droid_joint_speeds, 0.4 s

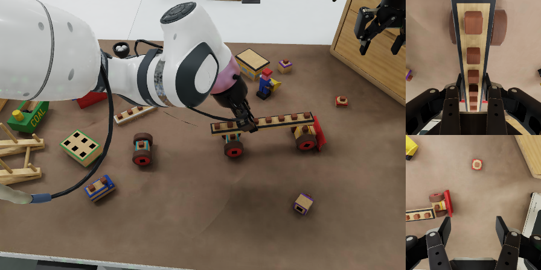R joints 16 7 -11 -96 -1 102 4, 597 -318 253, 0 0 -100, 6 -100 0, 66. L joints -13 16 -28 -117 -21 148 -122, 503 -52 96, 6 -43 -90, 98 19 -3, 32. Camera -7 -2 703, 61 9 -79, 9 -100 -4

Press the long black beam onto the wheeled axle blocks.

[0.00, 0.00, 0.00, 0.00, 0.00, 0.00, 0.00, 0.25, 0.00, 0.04, -0.01, -0.02, -0.02, 0.07, 0.04, 1.00]
